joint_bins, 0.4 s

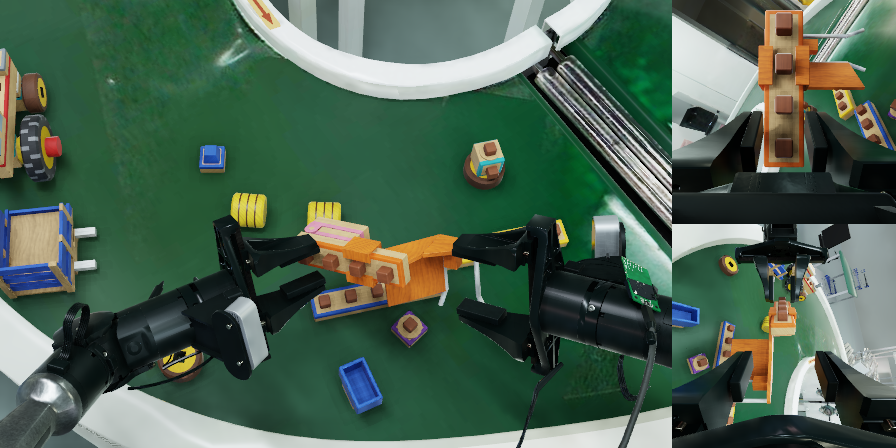R joints 11 94 -73 73 60 21, 346 -33 235, 25 88 -40, 50 24 83, 60. L joints -4 87 -37 65 -53 14, 356 112 184, 62 -77 -14, -51 -26 -82, 30. Camera 10 22 1019, 42 9 -90, 20 -98 0

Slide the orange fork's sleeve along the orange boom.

137 139 119 130 124 127 216 129 128 128 128 128 127 0
